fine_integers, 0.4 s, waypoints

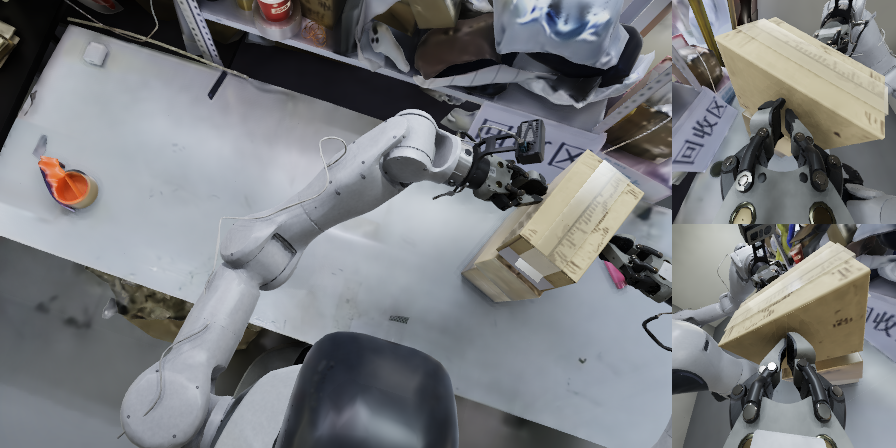R 457 -334 419, 34 93 -17, 79 -38 -48, 0. L 507 -212 406, 3 -96 -27, -96 -10 25, 0. Camera 183 45 1206, 21 7 -98, 31 -95 0
45723,-33450,41883,-17422,-6451,-10109,0,50700,-21224,40619,15624,-11641,9199,0

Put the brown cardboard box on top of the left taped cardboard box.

46158,-34027,38458,-17453,-6392,-10032,0,50379,-22946,37767,15291,-11832,9020,0
